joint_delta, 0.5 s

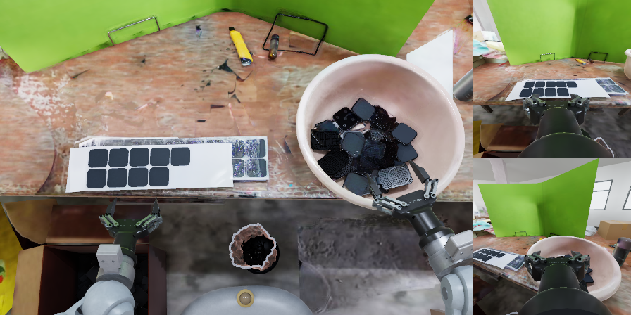R joints -98 59 71 134 43 -32 -21, 417 -328 225, 92 25 -30, 26 -97 0, 101. L joints 89 -17 -15 -135 -66 2 -45, 412 263 81, 86 -4 -51, -5 -100 0, 101. Camera 186 21 1054, 31 -2 -95, -6 -100 0

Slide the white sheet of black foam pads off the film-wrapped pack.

L471435554499558526467500
